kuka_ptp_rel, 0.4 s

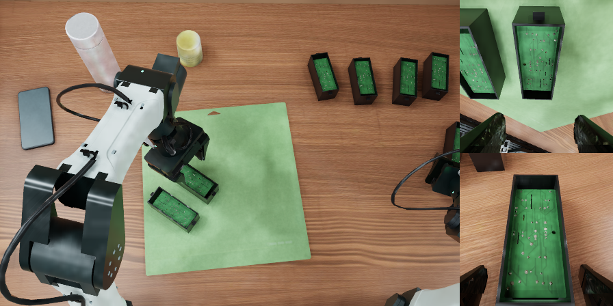R joints -38 102 26 39 -15 -13, 324 -449 24, 76 -26 -59, -33 -94 -1, 75. L joints -15 109 81 -70 20 -66, 294 116 108, -21 -28 -94, 81 -59 0, 48. Camera 45 49 863, 35 -1 -94, -2 -100 1

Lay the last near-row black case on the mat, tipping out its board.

R: PTP_REL {A1 -0.02, A2 0.01, A3 -0.01, A4 0.06, A5 -0.04, A6 -0.01}
R: GRIP(29.8)
L: PTP_REL {A1 -0.91, A2 -2.67, A3 0.82, A4 -1.14, A5 -1.55, A6 -0.08}
L: GRIP(2.7)
